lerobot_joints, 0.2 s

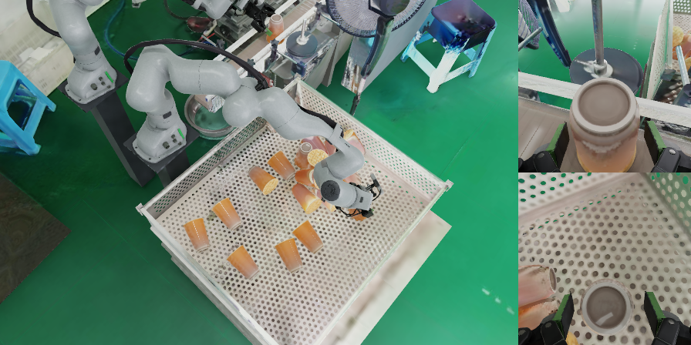R joints -58 81 -24 -55 84 140 -95, 319 -994 -90, 55 -28 -79, -45 -89 0, 82. L joints -23 53 0 -83 -95 137 128, 698 -204 63, 23 -84 -49, -96 -28 1, 88. Camera -459 -1096 1399, 36 30 -88, 65 -76 0
{"right_j1.pos": -57.9, "right_j2.pos": 80.9, "right_j3.pos": -24.5, "right_j4.pos": -55.0, "right_j5.pos": 84.3, "right_j6.pos": 139.5, "right_j7.pos": -94.5, "right_grip.pos": 94, "left_j1.pos": -23.1, "left_j2.pos": 53.5, "left_j3.pos": 0.3, "left_j4.pos": -83.4, "left_j5.pos": -94.6, "left_j6.pos": 137.1, "left_j7.pos": 128.2, "left_grip.pos": 100}

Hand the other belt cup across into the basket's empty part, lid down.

{"right_j1.pos": -58.3, "right_j2.pos": 81.4, "right_j3.pos": -24.5, "right_j4.pos": -54.3, "right_j5.pos": 84.2, "right_j6.pos": 139.2, "right_j7.pos": -94.8, "right_grip.pos": 89, "left_j1.pos": -23.6, "left_j2.pos": 53.9, "left_j3.pos": 0.4, "left_j4.pos": -82.7, "left_j5.pos": -94.2, "left_j6.pos": 137.7, "left_j7.pos": 127.7, "left_grip.pos": 100}
